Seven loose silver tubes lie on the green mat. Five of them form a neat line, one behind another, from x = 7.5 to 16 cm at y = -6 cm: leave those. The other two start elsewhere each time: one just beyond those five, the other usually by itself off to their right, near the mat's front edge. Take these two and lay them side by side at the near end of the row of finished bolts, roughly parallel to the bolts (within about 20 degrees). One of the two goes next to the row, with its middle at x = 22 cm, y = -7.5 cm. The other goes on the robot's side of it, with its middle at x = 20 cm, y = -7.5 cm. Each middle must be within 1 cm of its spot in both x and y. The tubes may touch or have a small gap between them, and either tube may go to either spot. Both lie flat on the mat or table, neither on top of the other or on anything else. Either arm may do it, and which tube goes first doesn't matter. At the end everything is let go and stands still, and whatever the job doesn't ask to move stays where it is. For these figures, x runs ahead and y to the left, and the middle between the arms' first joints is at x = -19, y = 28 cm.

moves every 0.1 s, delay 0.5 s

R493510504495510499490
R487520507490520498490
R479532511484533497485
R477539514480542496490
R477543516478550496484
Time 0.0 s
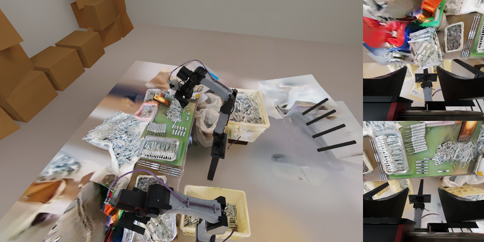C547 R504701476455589512528501596087 L459700305455588514527499596087

R476545516478555495489
R477548518479559495485
R477551520480561494490
R481553521482561494484
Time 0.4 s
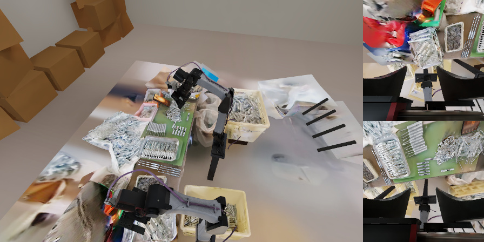C547 R499708478460591511544509589071 L459700305455588514527499596087

R483553522484559494489
R487551521487554493484
R490550521490549493490
R494546517493539493494
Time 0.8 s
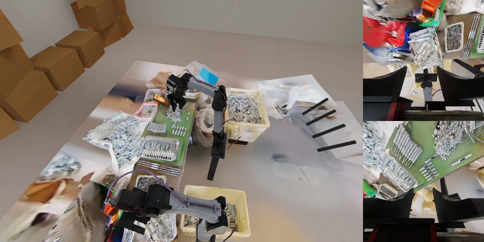C547 R491724482471595508582521553052 L459700305455588514527499596087

R497542515496532493500
R499536511498522494500
R501532509500515495500
R502527506501509495500
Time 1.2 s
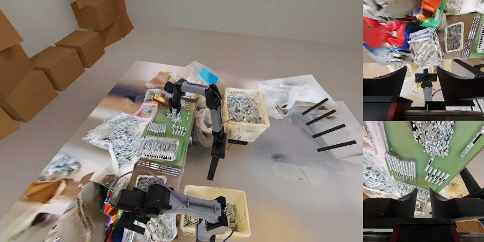C547 R485744489483599504598517494030 L459700305455588514527499596087

R502525503501506495500
R501517503501504497500
R502510503501503497500
R502505503502503498500
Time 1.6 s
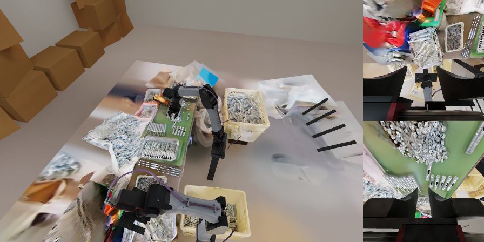C547 R484756491489599502595511472029 L459700305455588514527499596087

R501504504502502498500
R501504504502502498500
R501503504502502499500
R501503503502502499500
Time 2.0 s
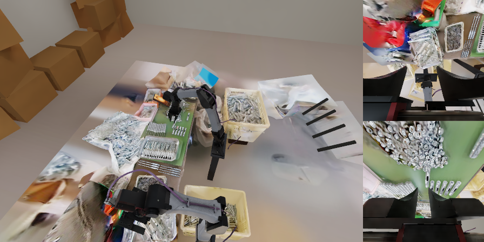C547 R484762491492600502594508467029 L459700305455588514527499596087

R501503503501502499500
R501502503501502498500
R500502503502502499500
R500502503
R501502503502502499500
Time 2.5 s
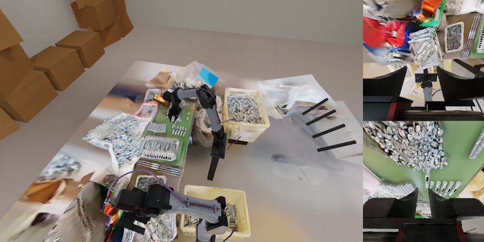C547 R484762491492600502594508467029 L459700305455588514527499596087

R501502503501502499500
R501501503502502499500
R500501503502502499500
R500501503502502499500
R500501503502502499500
R500501503502502499500
R500501504502502499500
R500501503
R500501502
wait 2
R501503502500500499500
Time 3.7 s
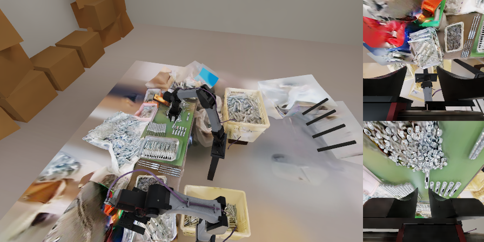C547 R484763491493600503594508467029 L459700305455588514527499596087

R503505503
R505507504499499498500
R505507504
R506509502498498497500
R506510502498499497500
R505509502498499497500
R505510502498499497500
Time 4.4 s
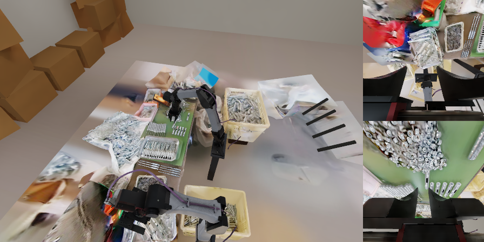C547 R484763492493600504594508466029 L459700305455588514527499596087

R505510501498499497500
R505509502498499497500
R505509501498499497500
R505509501498499497500
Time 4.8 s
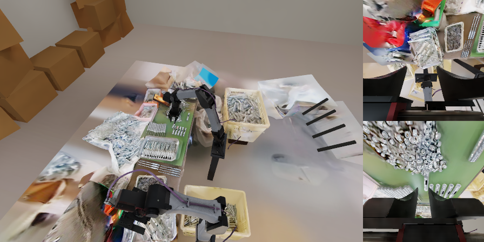C547 R485765492495600502594505466029 L459700305455588514527499596087

R505509501498499497500
R505510501498499497500
R505510501498499497500
R505510501498499497500
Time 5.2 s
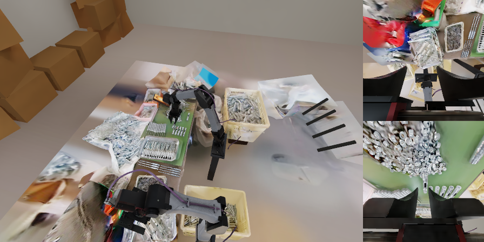C547 R485768491498600501594503466029 L459700305455588514527499596087

R505510501498499497500
R500500500500500500500
hold
hold
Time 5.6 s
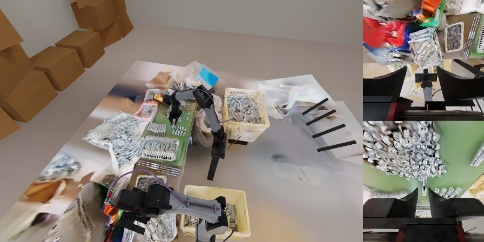C547 R486770491500600499594500466029 L459700305455588514527499596087

hold
R501499501500500500471
R501499501500500500471
R501500500500500500488
R501499500500500500489
R501500500500500500489
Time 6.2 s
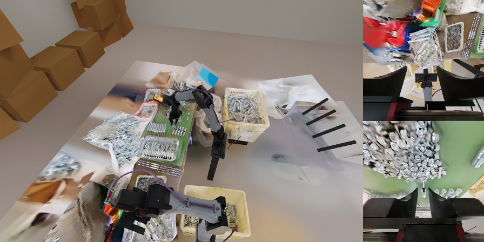C547 R486771491501600499594499466029 L459700305455588514527499596087

R498487502502500503490
R496475504504500506490
R494467505506500508490
R493458505507500510490
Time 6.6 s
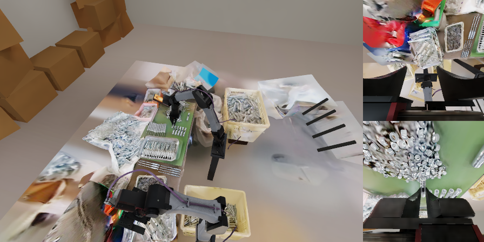C547 R486771491501600499594499466013 L459700305455588514527499596087

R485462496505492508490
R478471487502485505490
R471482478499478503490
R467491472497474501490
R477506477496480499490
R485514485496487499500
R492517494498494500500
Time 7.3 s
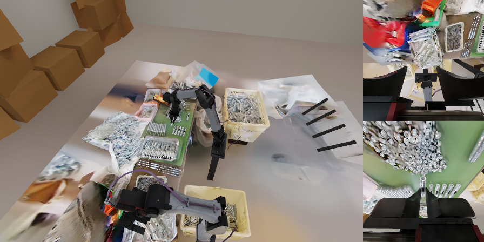C547 R484764491495600502595505468013 L459700305455588514527499596087

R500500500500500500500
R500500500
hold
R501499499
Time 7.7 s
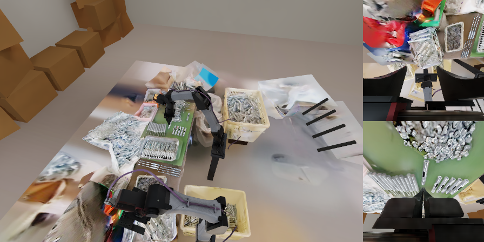C547 R477765483498600499599502489000 L459700305455588514527499596087

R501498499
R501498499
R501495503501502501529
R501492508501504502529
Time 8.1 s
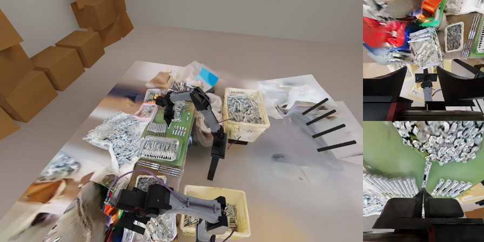C547 R476767483498600499599502489000 L459700305455588514527499596087

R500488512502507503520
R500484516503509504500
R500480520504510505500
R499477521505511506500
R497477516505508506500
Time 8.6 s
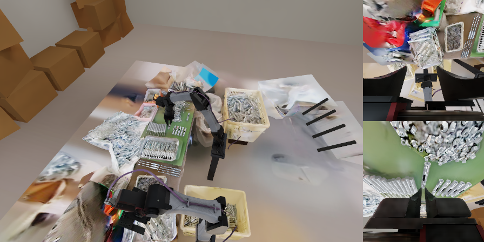C547 R477767483498600499599501489028 L459700305455588514527499596087

R496477512504505506500
R495479508504503506500
R495480507503502506500
R495480507503502506500
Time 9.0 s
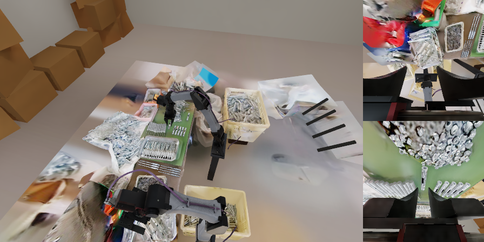C547 R478767486499600499598501482029 L459700305455588514527499596087

R496481506503502505500
R495481506503502505500
R495481506503502506500
R495481506503501506500
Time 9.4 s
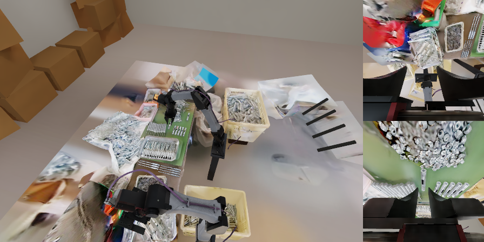C547 R478766488498600501598502478029 L459700305455588514527499596087

R496481506503501505500
R497481505503501505500
R497481505503501505500
R497481505503501505500
R497481505503501505500
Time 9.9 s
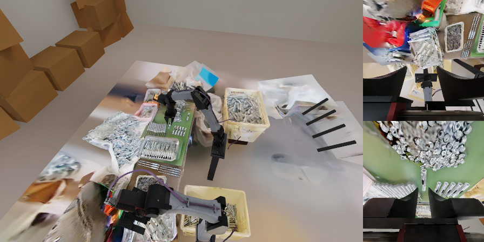C547 R478766488498600501597503477029 L459700305455588514527499596087

R497481505503501505500
R497484505502501504500
R498491504
R499497502
R499499501
R498499501
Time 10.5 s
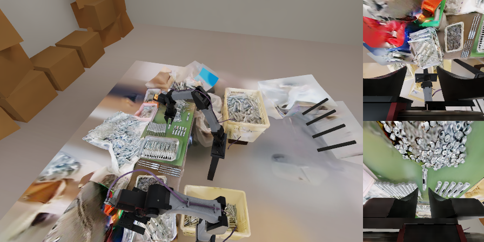C547 R477764489496600502597505477029 L459700305455588514527499596087

R498499501
R498499501
R498499501
R499499501
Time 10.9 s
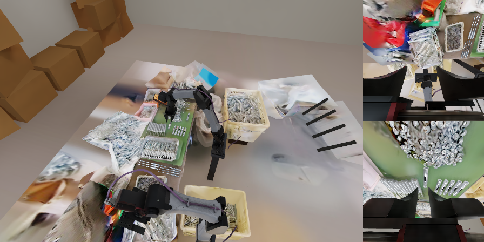C547 R477761490493600503597507477029 L459700305455588514527499596087

R498499501
R498501500
R498504499500500499500
R498506498
R499508498499500498500
R500511497
R500513497498499497500
R501516497498499496500
R502518496497499495500
R502520496497499495500
R502523496497499494500
R503524495496499494500
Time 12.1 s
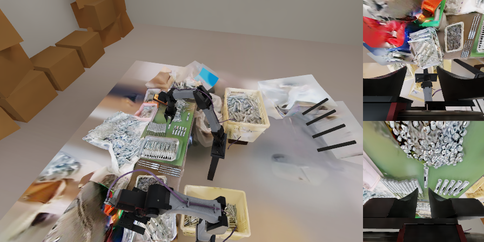C547 R477761490493600504597508476029 L459700305455588514527499596087

R503524496496499494500
R503524495496499494500
R503524495496499494500
R503523495497499494500
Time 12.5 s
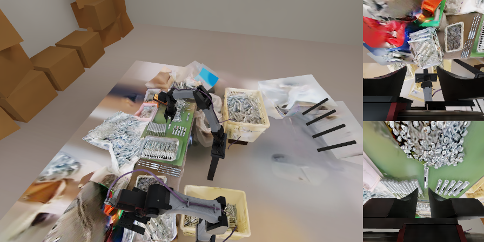C547 R477762490494600503597507476029 L459700305455588514527499596087

R503523495497499494500
R504523495496499494500
R504525496496499494500
R504525495496499494500
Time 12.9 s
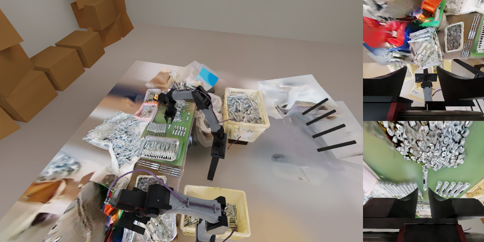C547 R477765489496600502597504476029 L459700305455588514527499596087

R504524495496499494500
R504524495496499494500
R504524495496499494500
R505524494496499494500
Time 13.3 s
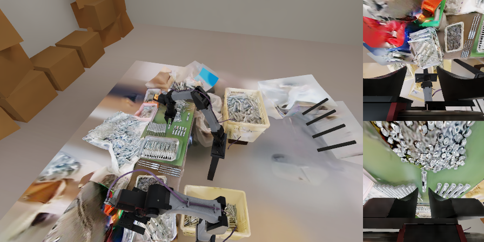C547 R478767489498600501597502476029 L459700305455588514527499596087

R505524494496499494500
R505524494496499494500
R505525494496499494500
R500500500500500500500
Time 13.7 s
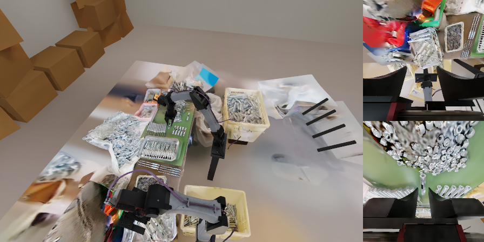C547 R478770489501600499597499476029 L459700305455588514527499596087

hold
hold
hold
R500501500500500500472
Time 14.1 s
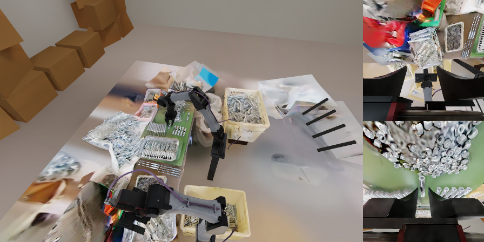C547 R479771489502600498597498476029 L459700305455588514527499596087

R500501500500500500472
R500502500500500500488
R500501500500500500490
R501501499500500499490
R501501499500500499490
R498489501502500503490
R496477502503500506490
